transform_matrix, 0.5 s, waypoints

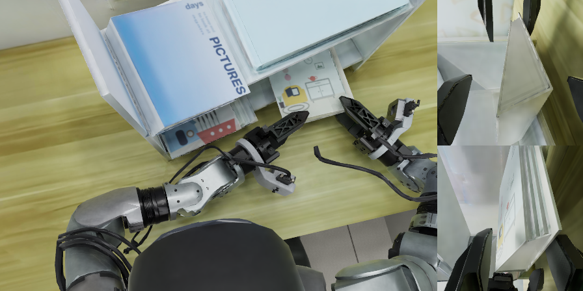R 265 -247 81, 83 56 1, 0 1 -100, 41. L 246 -158 86, 41 -90 -18, -7 17 -98, 82. Camera 119 0 712, 18 -4 -98, -19 -98 0
right matrix: 0.561 0.004 0.828 0.265 -0.828 0.006 0.561 -0.247 -0.002 -1.000 0.006 0.081; gripper: 0.041
left matrix: -0.911 -0.069 0.407 0.246 -0.413 0.169 -0.895 -0.158 -0.007 -0.983 -0.182 0.086; gripper: 0.082

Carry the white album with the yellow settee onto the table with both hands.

right matrix: 0.681 -0.022 0.732 0.273 -0.732 0.006 0.682 -0.244 -0.020 -1.000 -0.012 0.078; gripper: 0.042
left matrix: -0.908 -0.084 0.411 0.260 -0.420 0.159 -0.894 -0.162 0.009 -0.984 -0.180 0.088
